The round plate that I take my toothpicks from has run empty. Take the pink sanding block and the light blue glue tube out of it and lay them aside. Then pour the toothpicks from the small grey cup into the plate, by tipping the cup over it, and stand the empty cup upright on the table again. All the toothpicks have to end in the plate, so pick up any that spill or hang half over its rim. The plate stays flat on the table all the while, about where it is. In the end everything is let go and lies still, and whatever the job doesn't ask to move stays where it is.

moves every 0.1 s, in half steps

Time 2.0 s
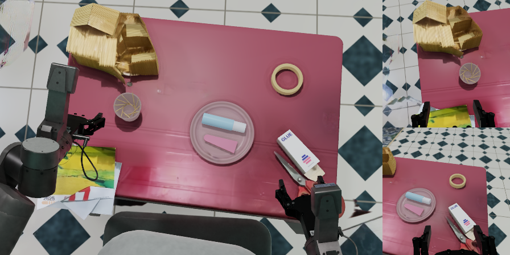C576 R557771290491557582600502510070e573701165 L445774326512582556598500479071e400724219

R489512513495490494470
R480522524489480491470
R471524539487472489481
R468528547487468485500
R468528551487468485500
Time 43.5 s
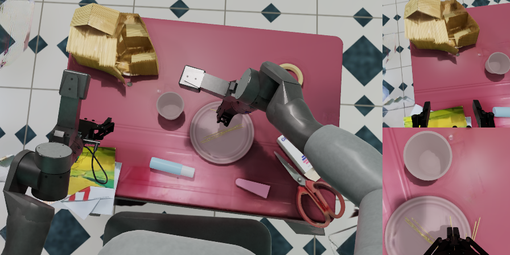C576 R518815337475596510537500593001e575710274 L449780325512582556598500478070e416729213

R467514463
R482526479
R497518494
R500506498
hold
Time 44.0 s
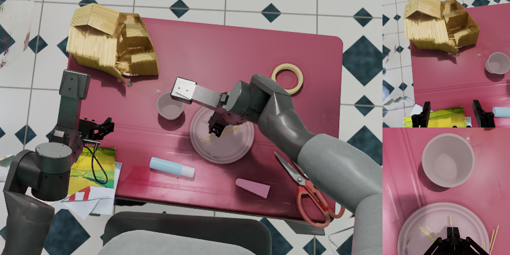C576 R514818333474596510537501593001e574712272 L449780325512582556598500478070e416729213

hold
R500500502500500500514
R500500502500500500510
R500498502500500500506
hold
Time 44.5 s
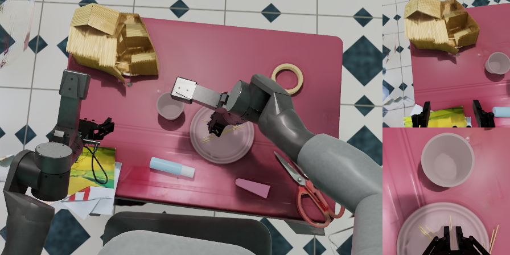C576 R514818333474596510537501593010e574712273 L449780325512582556598500478070e416729213

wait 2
R503474510500506500500
R506450518500514498500
R514462549502524498500
R520488570500532498500
R524502572498532496500
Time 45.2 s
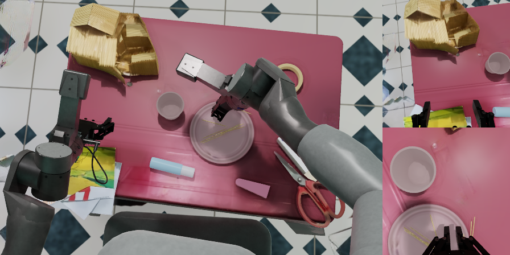C576 R518813343478597513554501584010e572711274 L449780325512582556598500478070e416729213

R520502569498530498500
R515504551500522498500
R511508537500516498500
R504506518500508500500
R501500506
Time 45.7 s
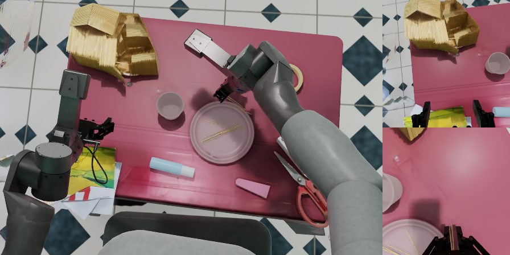C576 R521814352482597516565500576010e562709278 L449780325512582556598500478070e416729213

hold
hold
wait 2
R502514500
R502528500
R501528494
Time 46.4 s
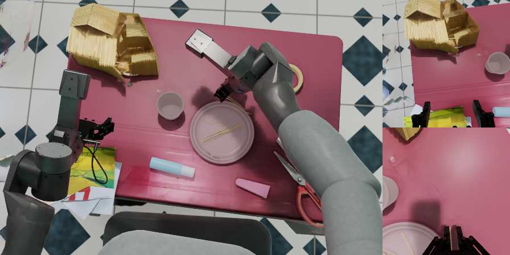C576 R521817353481597516566500575010e559709278 L449780325512582556598500478070e416729213

R501522492
R501516492
R503512492
R503508494
R504504496
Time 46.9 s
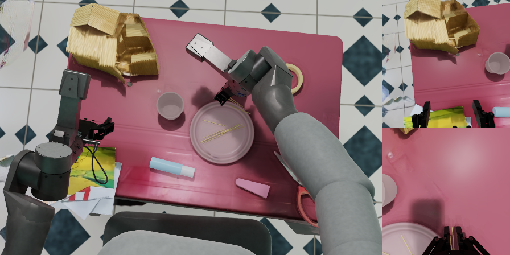C576 R521819352481597516566500575010e557710278 L449780325512582556598500478070e416729213

R502504496
R502504496
R500502496
hold
hold
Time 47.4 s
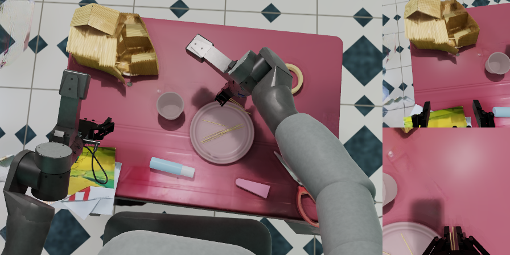C576 R522820351481597516566500575010e557710278 L449780325512582556598500478070e416729213

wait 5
R500502500
hold
hold
R498502500
hold
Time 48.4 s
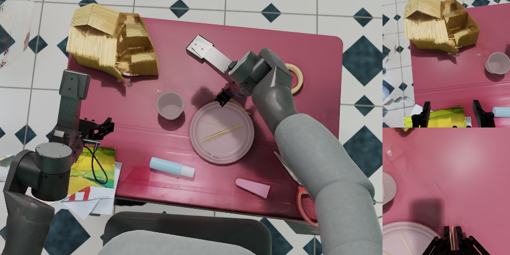C576 R522820351481597516566500575010e557710278 L449780325512582556598500478070e416729213

hold
hold
R500502500
hold
R500502500
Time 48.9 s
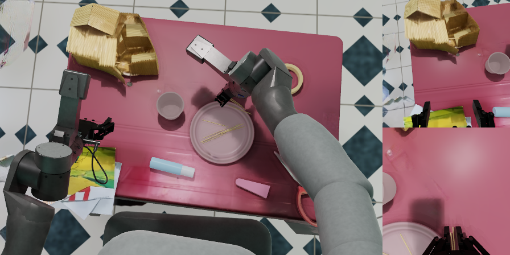C576 R522820351481597516566500575010e557710278 L449780325512582556598500478070e416729213

hold
R500502500
hold
hold
hold
R500498500
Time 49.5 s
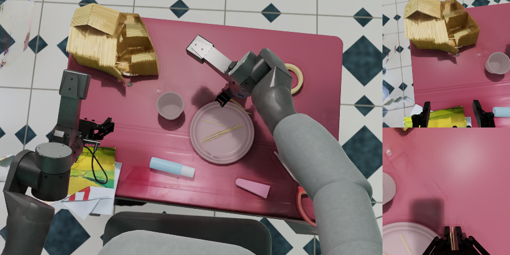C576 R522820351481597516566500575009e556710278 L449780325512582556598500478070e416729213

R500496500
hold
hold
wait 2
R502502500
hold
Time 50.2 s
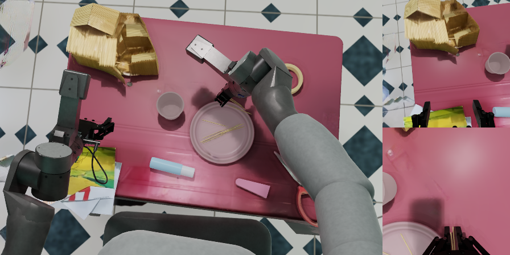C576 R522820351481597516566500576009e557710278 L449780325512582556598500478070e416729213

hold
hold
R500504500500500500491
R500504500500500500491
hold
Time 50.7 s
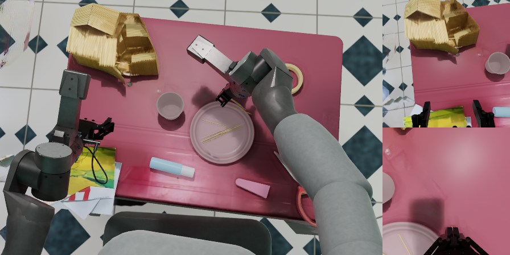C576 R522821351482597516566500575000e556710278 L449780325512582556598500478070e416729213

hold
hold
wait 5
R502500502500492500500
R502498502500486500500
R504498504500484500500
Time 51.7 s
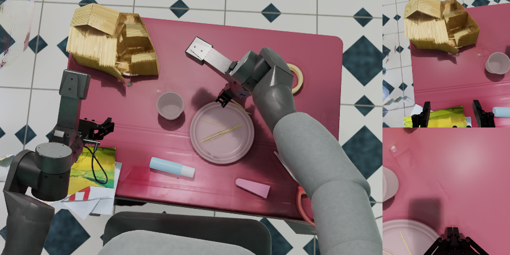C576 R522821351480597514560501580000e556710279 L449780325512582556598500478070e416729213

R505498506500482500500
R507488505502490498500
R507476505
R502470504
R498468504
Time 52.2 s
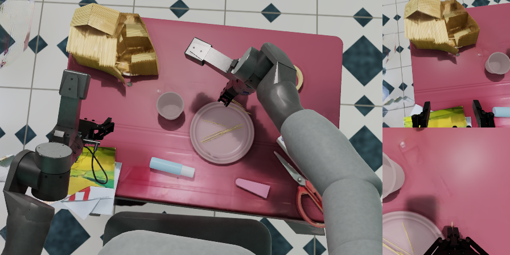C576 R522817351480597513555500584000e560709279 L449780325512582556598500478070e416729213

R499478506
R499488508
R501494506
R501496506
R501496506
R501496506
R500496504
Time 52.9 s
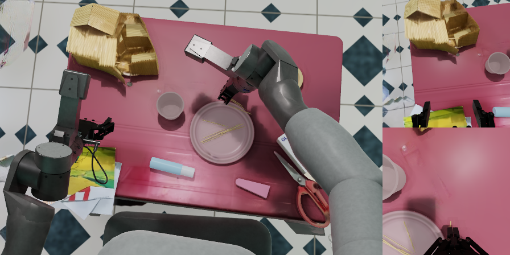C576 R522815352480597513555500584000e562708279 L449780325512582556598500478070e416729213

hold
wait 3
R496512502500504502514
R490522505502508504509
R488524499500508502506
R492522495500506502500
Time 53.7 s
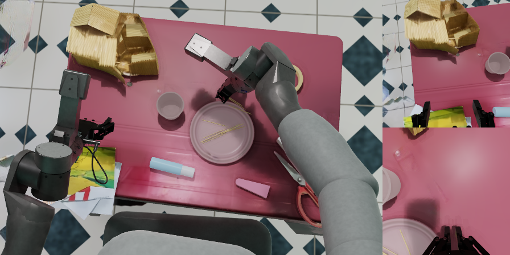C576 R521818353479596516559500581009e558709279 L449780325512582556598500478070e416729213

R494516497
R499514494
R497508494
R497504494
R497504494
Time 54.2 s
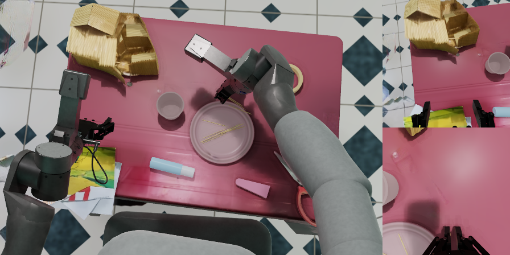C576 R521819353478596517560500580009e556709279 L449780325512582556598500478070e416729213

R497504494
R499504494
R500504496
hold
hold
hold
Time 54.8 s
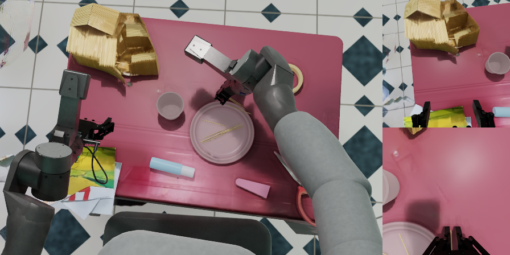C576 R521820353478596516560500580009e556709279 L449780325512582556598500478070e416729213

hold
hold
R498500500
hold
R498502500
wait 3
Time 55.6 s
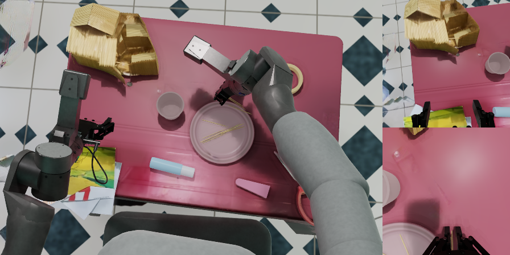C576 R520820353478596516560500580009e555709279 L449780325512582556598500478070e416729213

R500502502
hold
hold
hold
R500500502
hold
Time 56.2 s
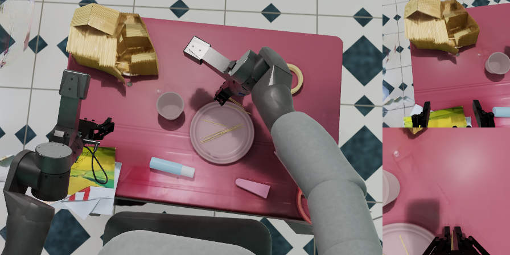C576 R520820353478596516560500580008e554709279 L449780325512582556598500478070e416729213

hold
R500502500
hold
R500500500
hold
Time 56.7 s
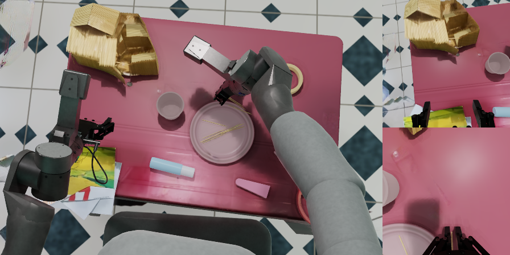C576 R520820353478596516560500580008e553709279 L449780325512582556598500478070e416729213

hold
hold
R500502500500500500492
R500502500500500500492
hold
hold
